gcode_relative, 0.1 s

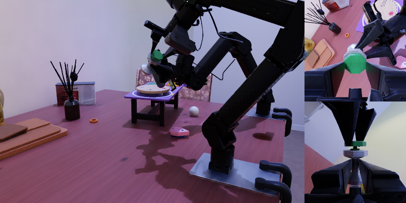R 272 233 270, 12 93 35, 63 -35 69, 16. L 243 245 303, 69 -20 -70, -64 -62 -45, 39. Camera -182 944 362, 52 -81 -25, -84 -54 0

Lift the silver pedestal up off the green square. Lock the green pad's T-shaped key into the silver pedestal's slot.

T1 G91 G1 X0.0 Y0.0 Z0.0 A0.0 B0.0 C0.0 S0.0
T2 G91 G1 X1.0 Y-0.3 Z-0.7 A-1.3 B0.4 C1.4 S0.0
